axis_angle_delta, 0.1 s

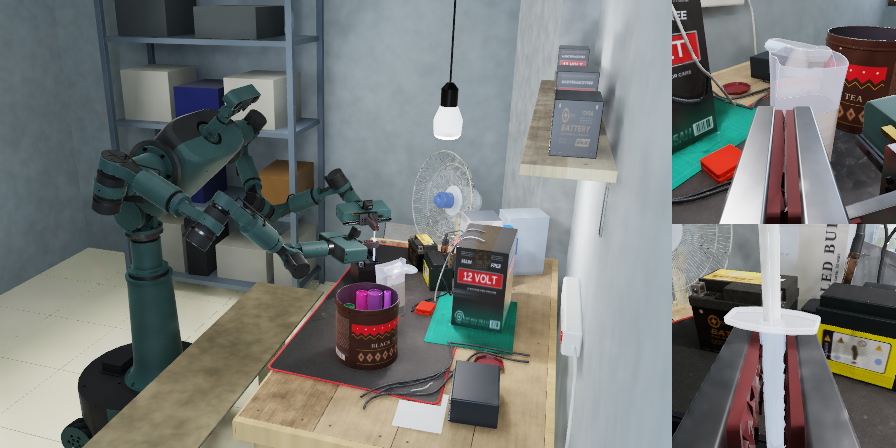R 591 3 131, 64 76 -11, 76 -65 0, 5. L 593 10 184, 58 -81 -6, -81 -58 0, 0. Camera 1080 -1681 832, -32 88 -34, 94 34 0

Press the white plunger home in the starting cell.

right rotation: -0.15 -0.37 -0.92 0.1; gripper: 0.0
left position: -0.1 0.1 -0.3; rotation: 0.77 0.55 0.32 0.3
